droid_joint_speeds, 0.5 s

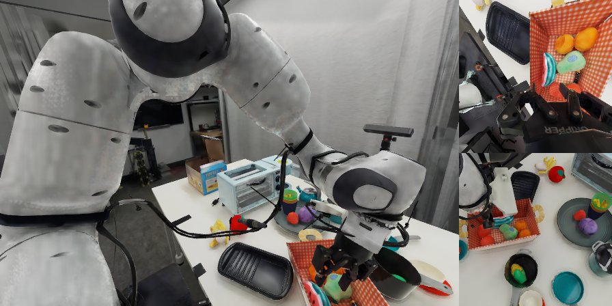R joints 12 24 -31 -120 20 120 92, 471 -132 127, -28 19 -94, 78 -53 -34, 62. Camera 110 -280 590, 52 80 -29, 82 -56 -9

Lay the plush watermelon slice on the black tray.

[-0.03, 0.22, 0.06, 0.03, 0.18, 0.15, -0.07, 0.30]
